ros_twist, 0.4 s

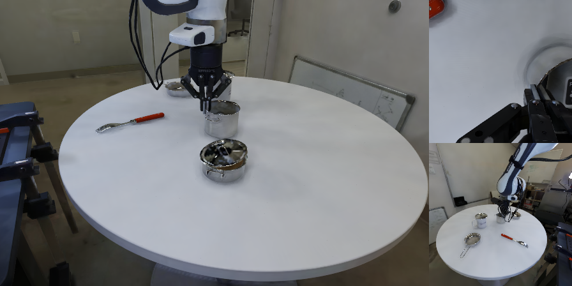R 590 10 67, 0 0 -100, 94 -34 0, 3. Camera 314 -594 361, 39 77 -51, 90 -43 3

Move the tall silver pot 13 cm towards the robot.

twist: {linear: {x: -0.001, y: 0.001, z: -0.001}, angular: {x: 0.00, y: 0.01, z: 0.00}}
gripper: {position: 0.028}
